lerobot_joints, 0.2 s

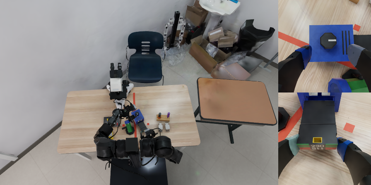R joints -5 27 -55 72 34 -20 31, 229 -73 29, 82 36 -45, 40 -92 0, 54. L joints -36 -20 45 70 -31 -36 36, 352 1 123, 27 -64 -72, -92 -40 0, 56. Camera -182 -38 1380, 51 0 -86, -4 -100 -2
{"right_j1.pos": -4.7, "right_j2.pos": 27.4, "right_j3.pos": -55.3, "right_j4.pos": 71.8, "right_j5.pos": 33.7, "right_j6.pos": -20.0, "right_j7.pos": 30.9, "right_grip.pos": 54, "left_j1.pos": -35.6, "left_j2.pos": -20.3, "left_j3.pos": 44.6, "left_j4.pos": 69.9, "left_j5.pos": -31.2, "left_j6.pos": -35.7, "left_j7.pos": 35.7, "left_grip.pos": 56}

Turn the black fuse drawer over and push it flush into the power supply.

{"right_j1.pos": -4.7, "right_j2.pos": 27.4, "right_j3.pos": -55.3, "right_j4.pos": 71.8, "right_j5.pos": 33.7, "right_j6.pos": -20.0, "right_j7.pos": 30.9, "right_grip.pos": 13, "left_j1.pos": -35.7, "left_j2.pos": -20.2, "left_j3.pos": 44.7, "left_j4.pos": 69.7, "left_j5.pos": -31.1, "left_j6.pos": -35.5, "left_j7.pos": 35.6, "left_grip.pos": 56}
